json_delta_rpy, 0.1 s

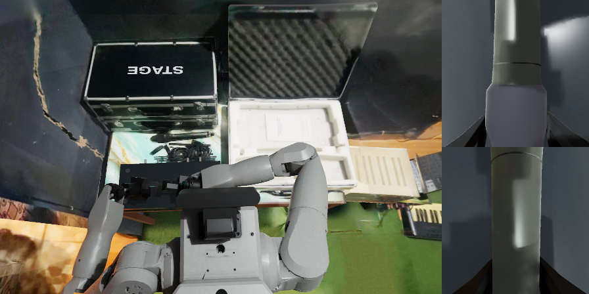R 310 183 71, 12 42 -90, 99 -11 8, 40. L 324 327 79, 23 -46 -86, -94 11 -31, 53. Camera 51 -14 1364, 34 0 -94, -5 -100 -1

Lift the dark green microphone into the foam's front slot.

{"right": {"position": {"x": 0.6, "y": -3.4, "z": 14.1}, "grip": 0.00}, "left": {"position": {"x": 0.1, "y": -3.8, "z": 13.2}, "rotation": {"roll": 0.0, "pitch": -0.1, "yaw": 0.0}, "grip": 0.14}}
